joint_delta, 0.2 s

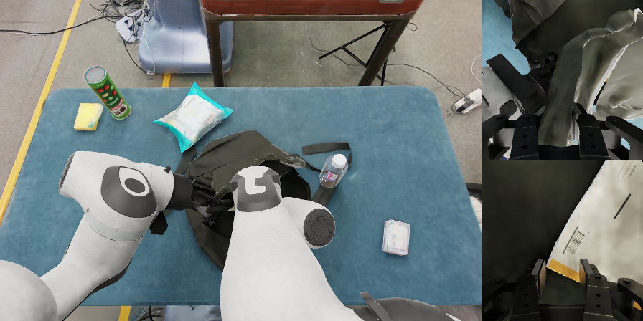R joints 73 24 -40 -145 120 167 117, 411 -91 34, 34 18 -92, 82 43 38, 33. L joints -12 -10 -1 -152 -69 131 -133, 392 34 207, 3 -72 -69, 80 43 -42, 12. Camera 207 -12 867, 40 0 -92, -3 -100 -1

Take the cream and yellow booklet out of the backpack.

R503499499498503502498501 L500500500500500500500488
